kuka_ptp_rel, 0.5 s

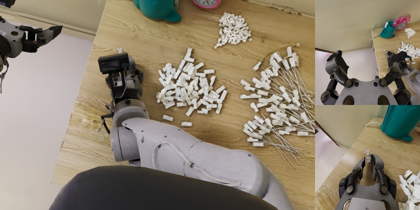R joints -27 -108 -47 -46 41 36 -37, 454 174 25, 82 39 -41, 43 -90 0, 16. L joints 93 -69 -108 -129 58 -8 -66, 435 336 273, 80 -10 -59, -14 -99 -2, 121. Camera 188 11 1041, 17 4 -98, 25 -97 0

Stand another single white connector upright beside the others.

R: PTP_REL {A1 5.23, A2 5.54, A3 9.14, A4 -14.74, A5 6.73, A6 6.95, A7 -3.38}
R: GRIP(15.9)
